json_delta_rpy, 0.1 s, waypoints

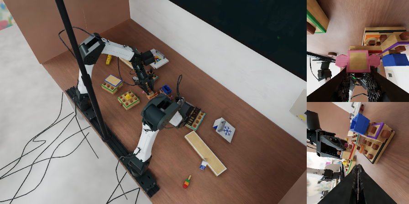R 333 -49 68, 15 93 -34, 31 -37 -88, 0. L 327 53 96, -5 -70 -71, 100 -9 2, 31. Camera -168 -549 1070, 38 44 -81, 76 -65 0

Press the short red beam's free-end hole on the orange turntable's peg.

{"right": {"position": {"x": 0.8, "y": -0.1, "z": -0.2}, "rotation": {"roll": -0.1, "pitch": 0.0, "yaw": -0.1}}, "left": {"position": {"x": -0.1, "y": 0.2, "z": -1.7}, "rotation": {"roll": -0.5, "pitch": -0.1, "yaw": -0.8}, "grip": 0.00}}
